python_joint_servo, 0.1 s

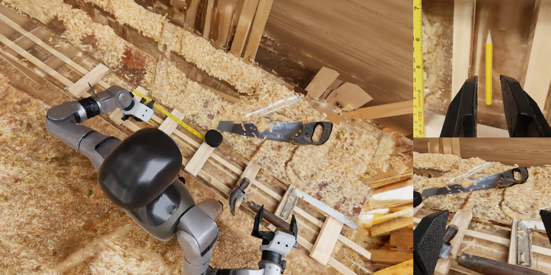R joints 23 -20 -68 -36 30 43 73, 163 -282 208, 89 36 -29, 36 -93 -4, 82. L joints 23 81 1 -13 -6 9 -55, 154 275 43, 9 -23 -97, -98 -18 -5, 19. Camera 41 -133 952, 22 18 -96, 63 -77 0
right.servo_j([0.409, -0.355, -1.188, -0.632, 0.528, 0.750, 1.271])
right.gripper.move(0.082)
left.servo_j([0.394, 1.418, 0.019, -0.227, -0.104, 0.149, -0.953])
left.gripper.move(0.019)

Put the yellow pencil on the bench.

left.servo_j([0.372, 1.392, -0.021, -0.211, -0.081, 0.141, -0.935])
left.gripper.move(0.018)
